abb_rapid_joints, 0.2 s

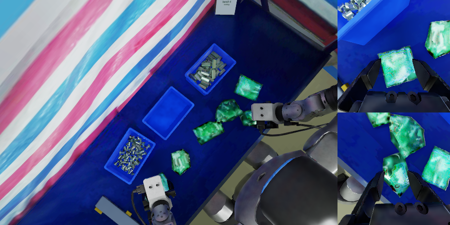R joints -4 -90 62 -35 50 4 -13, 113 -179 12, 35 34 -87, 70 -71 0, 48. L joints 10 60 1 -35 -49 60 -1, 189 197 12, 42 -24 -88, -49 -87 0, 66. Camera 236 95 890, 10 -10 -99, -72 -70 0
T_ROB_R: MoveAbsJ [-4.2,-89.9,62.4,-35.3,49.6,4.1,-13.5], vmax, fine, tool0;
T_ROB_R: g_MoveTo 48.1;
T_ROB_L: MoveAbsJ [9.6,60.5,1.0,-35.2,-48.7,60.1,-0.5], vmax, fine, tool0;
T_ROB_L: g_MoveTo 65.9;

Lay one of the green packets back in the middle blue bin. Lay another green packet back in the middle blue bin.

T_ROB_R: MoveAbsJ [-4.5,-90.3,62.7,-35.7,50.2,5.5,-12.8], vmax, fine, tool0;
T_ROB_R: g_MoveTo 4.2;
T_ROB_L: MoveAbsJ [9.7,60.3,0.3,-35.3,-48.6,60.8,-0.1], vmax, fine, tool0;
T_ROB_L: g_MoveTo 24.6;
